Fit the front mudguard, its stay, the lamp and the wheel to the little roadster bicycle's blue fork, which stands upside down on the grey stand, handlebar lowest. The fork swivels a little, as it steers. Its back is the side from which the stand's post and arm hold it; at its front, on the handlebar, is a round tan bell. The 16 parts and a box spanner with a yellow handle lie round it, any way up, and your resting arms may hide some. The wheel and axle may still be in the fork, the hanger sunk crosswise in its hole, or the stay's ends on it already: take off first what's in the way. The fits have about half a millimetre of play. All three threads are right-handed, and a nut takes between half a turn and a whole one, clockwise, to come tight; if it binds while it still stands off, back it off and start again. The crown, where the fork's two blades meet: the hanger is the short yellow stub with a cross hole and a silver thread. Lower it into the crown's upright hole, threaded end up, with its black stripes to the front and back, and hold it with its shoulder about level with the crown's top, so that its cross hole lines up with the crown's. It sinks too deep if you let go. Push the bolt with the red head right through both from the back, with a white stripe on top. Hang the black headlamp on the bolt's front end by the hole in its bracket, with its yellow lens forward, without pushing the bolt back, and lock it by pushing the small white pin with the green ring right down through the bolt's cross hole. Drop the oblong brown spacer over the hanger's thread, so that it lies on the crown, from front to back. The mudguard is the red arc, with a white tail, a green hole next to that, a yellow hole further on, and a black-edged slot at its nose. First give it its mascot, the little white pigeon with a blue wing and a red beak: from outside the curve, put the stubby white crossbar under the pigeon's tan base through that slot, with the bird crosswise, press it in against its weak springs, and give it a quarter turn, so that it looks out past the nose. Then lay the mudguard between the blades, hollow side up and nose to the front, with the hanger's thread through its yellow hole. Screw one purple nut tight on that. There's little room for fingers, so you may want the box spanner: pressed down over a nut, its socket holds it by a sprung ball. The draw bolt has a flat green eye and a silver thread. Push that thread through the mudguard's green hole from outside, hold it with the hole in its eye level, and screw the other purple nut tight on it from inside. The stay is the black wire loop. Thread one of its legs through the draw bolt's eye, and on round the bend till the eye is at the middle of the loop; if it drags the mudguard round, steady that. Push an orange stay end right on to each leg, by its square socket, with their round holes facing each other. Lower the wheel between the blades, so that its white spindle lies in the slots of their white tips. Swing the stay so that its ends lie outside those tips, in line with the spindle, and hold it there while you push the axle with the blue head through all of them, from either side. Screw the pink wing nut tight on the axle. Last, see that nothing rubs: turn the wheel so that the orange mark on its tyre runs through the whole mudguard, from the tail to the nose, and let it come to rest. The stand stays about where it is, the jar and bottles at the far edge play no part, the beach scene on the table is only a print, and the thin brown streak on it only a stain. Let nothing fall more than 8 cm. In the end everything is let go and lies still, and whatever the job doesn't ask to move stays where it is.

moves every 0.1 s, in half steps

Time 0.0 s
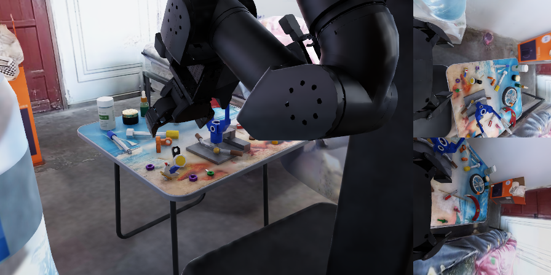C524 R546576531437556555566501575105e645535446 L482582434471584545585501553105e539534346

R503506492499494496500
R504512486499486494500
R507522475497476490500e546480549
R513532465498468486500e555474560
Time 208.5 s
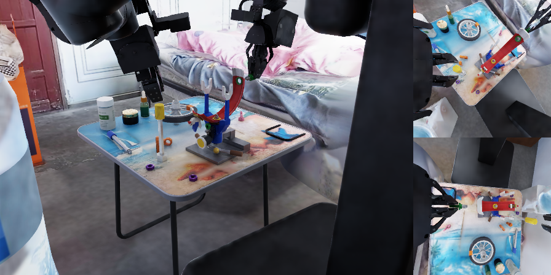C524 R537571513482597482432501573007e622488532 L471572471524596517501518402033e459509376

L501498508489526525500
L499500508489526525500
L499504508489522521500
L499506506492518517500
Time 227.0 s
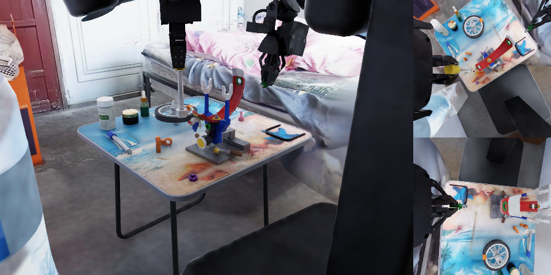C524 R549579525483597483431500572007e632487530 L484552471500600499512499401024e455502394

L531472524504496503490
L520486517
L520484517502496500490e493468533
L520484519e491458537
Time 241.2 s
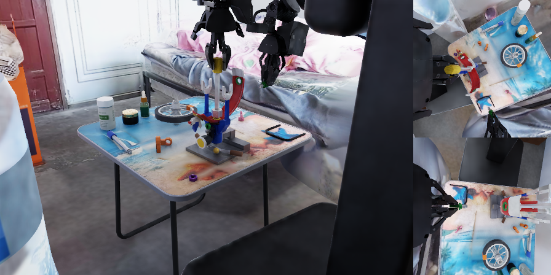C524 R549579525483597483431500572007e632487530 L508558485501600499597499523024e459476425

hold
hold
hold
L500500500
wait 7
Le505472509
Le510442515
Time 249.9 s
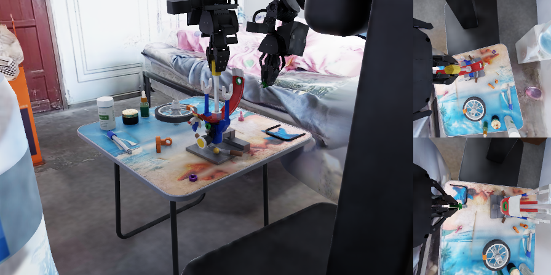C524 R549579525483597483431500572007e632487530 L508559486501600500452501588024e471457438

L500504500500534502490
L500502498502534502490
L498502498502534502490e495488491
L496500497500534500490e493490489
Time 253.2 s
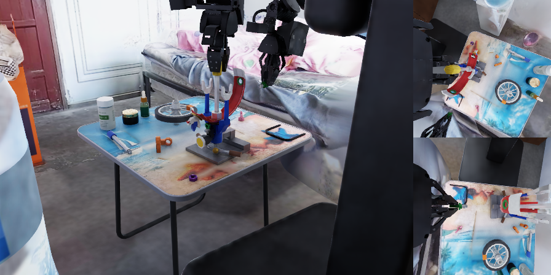C524 R549579525483597483431500572007e632487530 L509560485500600500544500590024e467450431

hold
L500500500500506500490
L500500500500512500490
L500500500500512500490
L500500500500510500490
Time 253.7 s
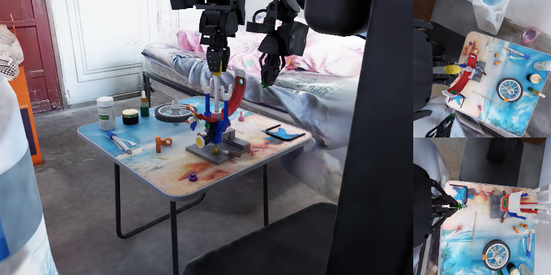C524 R549579525483597483431500572007e632487530 L509560485500600500550500587024e467450431

L500500500500506500490
hold
hold
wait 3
L500500500500494500490
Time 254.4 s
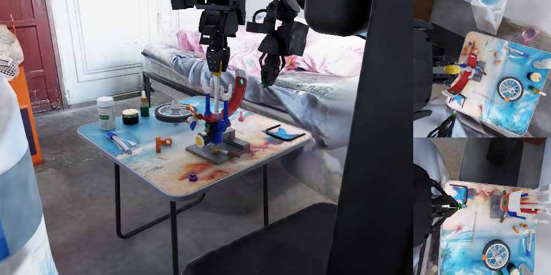C524 R549579525483597483431500572007e632487530 L509560485500600500552500586024e467449431

L500500502500488500490
L500500500500492500490
hold
L500496500
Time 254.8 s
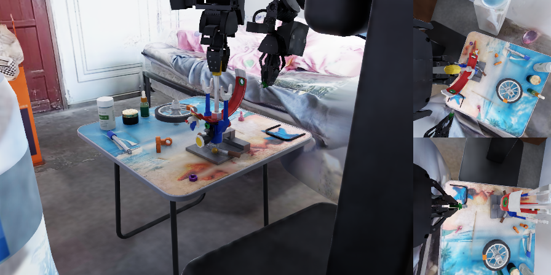C524 R549579525483597483431500572007e632487530 L509560485500600500548500588024e467450431

L500492500
L500492500e491506493
L500492500e491508493
L500492500
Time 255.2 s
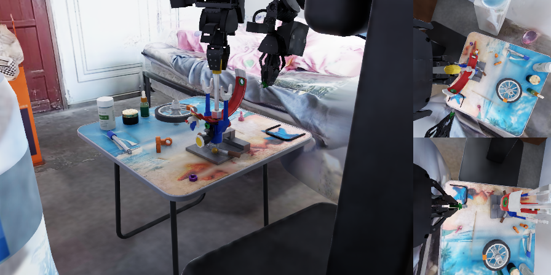C524 R549579525483597483431500572007e632487530 L509558485500600500548500588024e466450430

L500492500
L500492500
L500492500
L500492502
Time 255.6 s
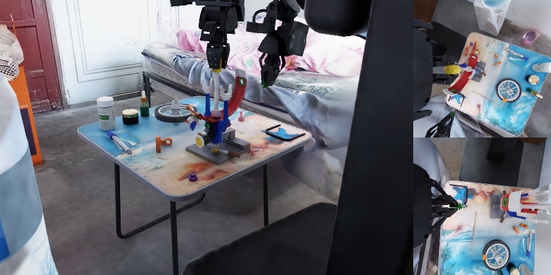C524 R549579525483597483431500572007e632487530 L508557485500600500548500588024e466450430

L500494502
L500496502
L500496502
L500496502
hold
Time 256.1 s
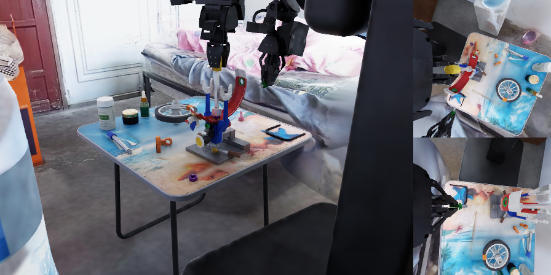C524 R549579525483597483431500572007e632487530 L509557485500600500548500588024e466449430

hold
hold
L498486498
L499472496500498500490
L493474489500494500490
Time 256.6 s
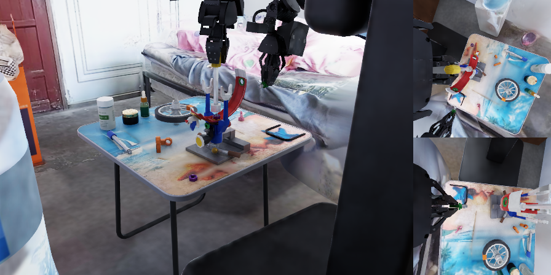C524 R549579525483597483431500572007e632487530 L508553485500600500546500589024e465448428

L488482482500492500490
L485488478500492500490
L485488476500492500490
L485490476500490500490
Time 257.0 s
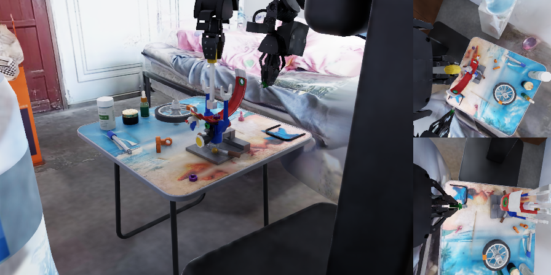C524 R549579525483597483431500572007e632487530 L505550481500600500540499592024e463445423

L485490476500490500490
L485490478500492500490
L485490478500492500490
L485490478500492500490
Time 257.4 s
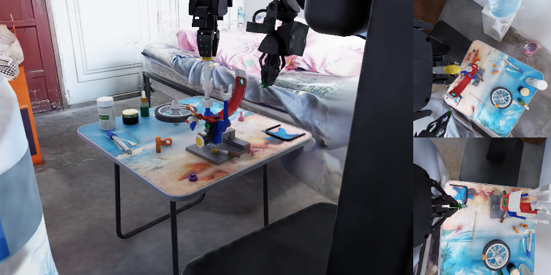C524 R549579525483597483431500572007e632487530 L502548477500600501534499594024e461443418

L485492476498490500490
L485492476498490500490
L483492476500490500490
L483490476500490500490e497482475
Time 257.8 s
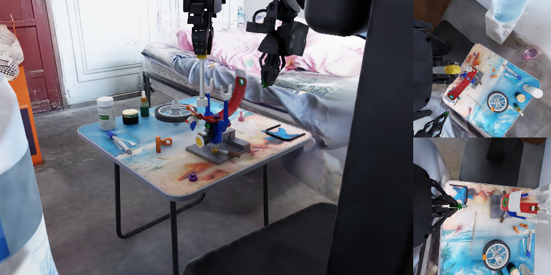C524 R549579525483597483431500572007e632487530 L498546472501600500527500596024e459442413

L487492478500492500490e501482480
L485494478500490502490
L485496474500488500490
L485496474500486500490
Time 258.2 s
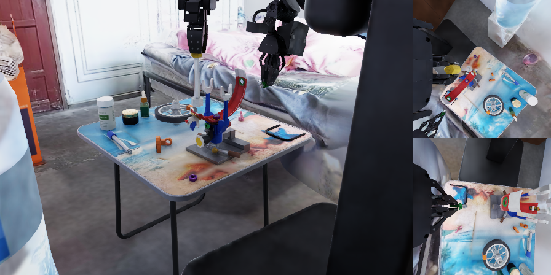C524 R549579525483597483431500572007e632487530 L495544468500600501519499598024e459439408

L485496474500486500490
L485496474498486500490
L490498483498492500490
L492502483500490500490
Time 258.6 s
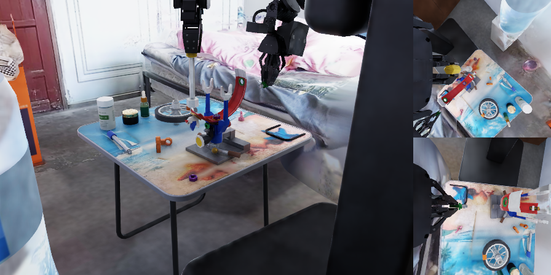C524 R549579525483597483431500572007e632487530 L493543464500600500510500599024e457439404

L491506475500482500490
L490508470500480500490
L493506477500486500490e499494490
L493508477500484500490e501496492
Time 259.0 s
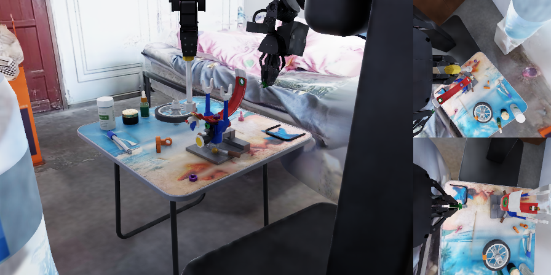C524 R549579525483597483431500572007e632487530 L491544459500600501498499600024e456439401

L489510474498480502490
L490512470498478500490
L496510481500486500490
L496510481500486500490
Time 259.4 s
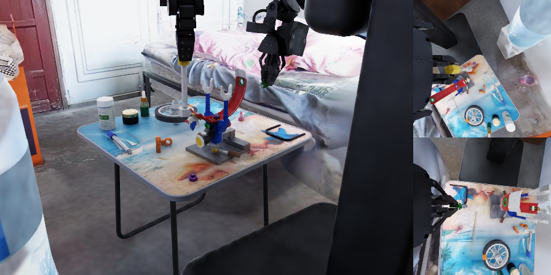C524 R549579525483597483431500572007e632487530 L489546455500600500484500599024e455441398

L495510477500482500490
L494512473498478500490
L496510481500486498490
L498512484500486498490
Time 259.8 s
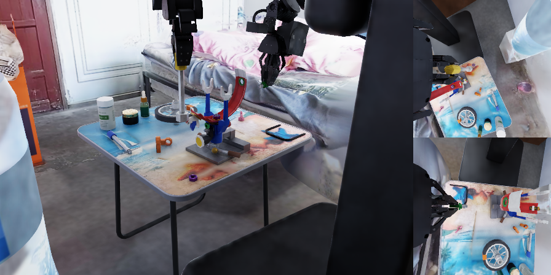C524 R549579525483597483431500572007e632487530 L487548451500600500471500596024e454443396

L499518480500480500490e496512501
L499522476498476500490e494516503
L500514486498488500490
L503516494500490500490
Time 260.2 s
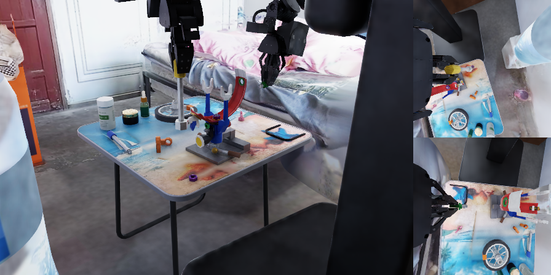C524 R549579525483597483431500572007e632487530 L487551447500600499460501592024e453445396

L504524497502484500490
L507530491498482500490
L507528491498482500490
L508528497500486500490
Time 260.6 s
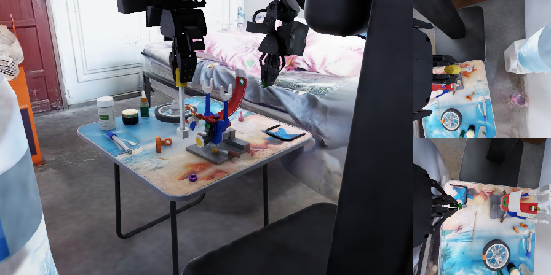C524 R549579525483597483431500572007e632487530 L488556446499600500450500586024e452451399

L510526499500488498490
L510524499500490498490
L508522499500490500490
L508520499498492500490
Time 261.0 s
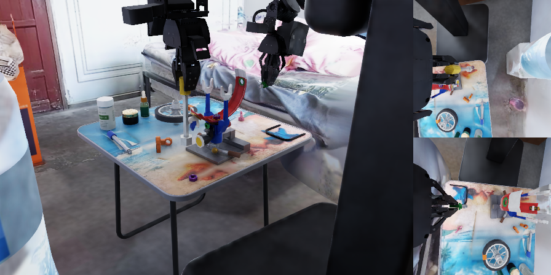C524 R549579525483597483431500572007e632487530 L490560446500600500443500582024e451455402

L508518501498492500490
L506516501500494500490
L504516499500494500490
L504514499
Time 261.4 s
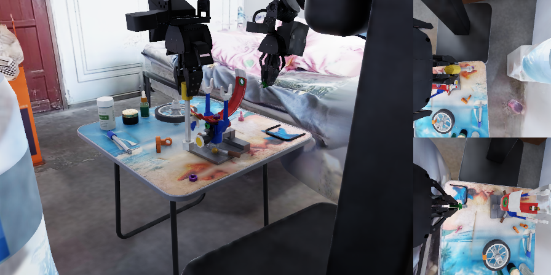C524 R549579525483597483431500572007e632487530 L491563446500600500439500579024e451458404

L504508501e503498510
L504508501500496500490
L502510500
L502512498500496500490
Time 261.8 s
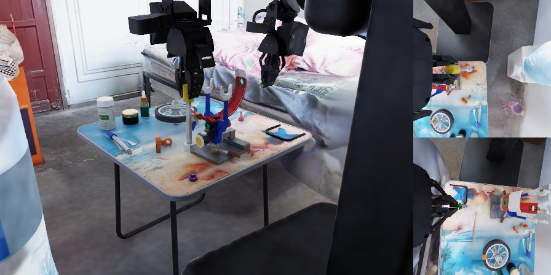C524 R549579525483597483431500572007e632487530 L492565446500600500437500578024e452459405

L504510499
L504510499498496500490
L504510499500496500490
L502510500500496500490
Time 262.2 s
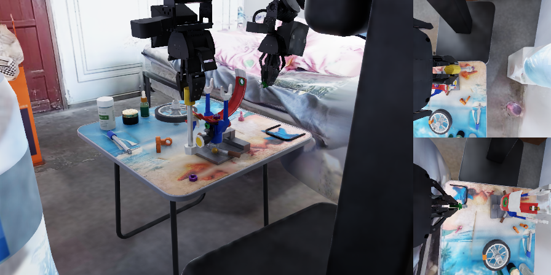C524 R549579525483597483431500572007e632487530 L492566446500600500435500576024e452460406

L504510499
L504510499500496500490
L504510499
L502510498500496500490
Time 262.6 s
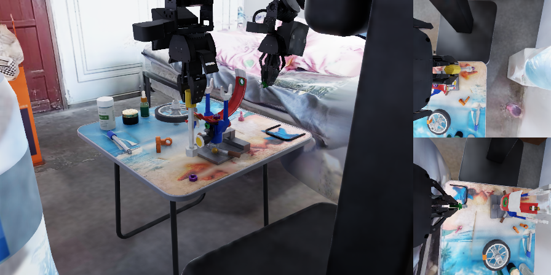C524 R549579525483597483431500572007e632487530 L493568446500600500433500575024e452461407

L504510499
L504510499498496500490
L502506498
L500504500
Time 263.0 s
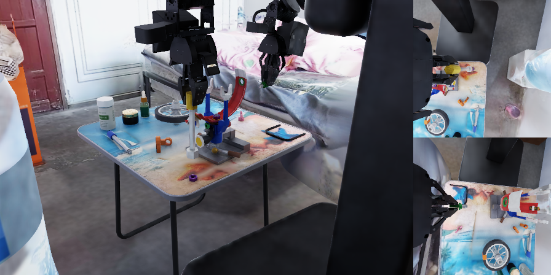C524 R549579525483597483431500572007e632487530 L493569446500600500432500573024e452462408

hold
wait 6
L500510500
L500520500
L500524498
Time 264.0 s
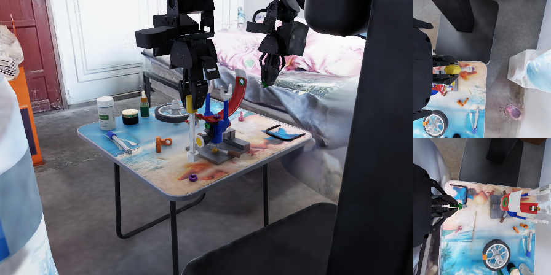C524 R549579525483597483431500572007e632487530 L493571446500600500432500573024e452464408

L500520498
L500514500
L498514500
L498514500
